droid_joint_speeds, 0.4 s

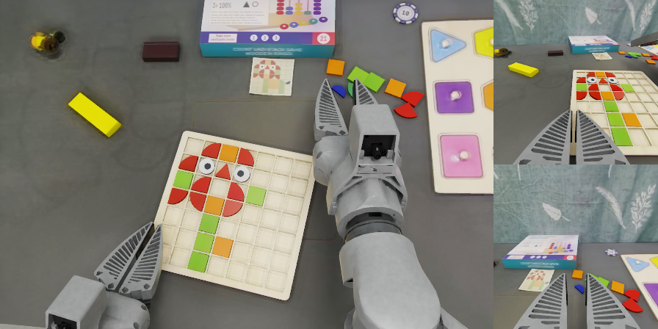R joints -89 0 -25 -117 14 -47 -28, 616 -27 66, 88 9 -46, 8 -100 -4, 34. L joints 139 35 -9 -145 -36 31 17, 394 235 19, 81 -13 -58, -16 -99 0, 6. Camera 338 35 623, 27 11 -96, 9 -99 -9

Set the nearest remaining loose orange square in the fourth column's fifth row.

[0.00, 0.10, -0.01, 0.02, 0.24, -0.08, -0.64, 0.70, 0.00, 0.00, 0.00, 0.00, 0.00, 0.00, 0.00, 0.98]
